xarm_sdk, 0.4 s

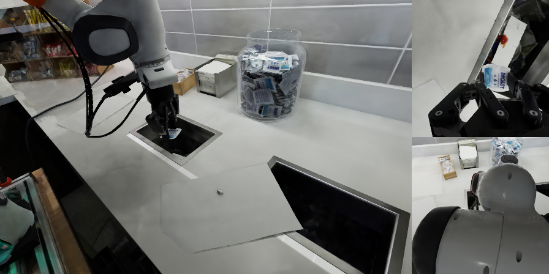R 456 -135 66, -1 0 -100, 89 45 -1, 45. Camera 224 -575 404, 51 61 -61, 71 -70 -11
arm.set_servo_cartesian([456.3, -135.0, 66.2, -179.4, -0.3, 116.5])
arm.set_gripper_position(436)

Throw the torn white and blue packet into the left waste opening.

arm.set_servo_cartesian([485.4, -91.7, 51.9, -180.0, 0.0, 122.5])
arm.set_gripper_position(58)
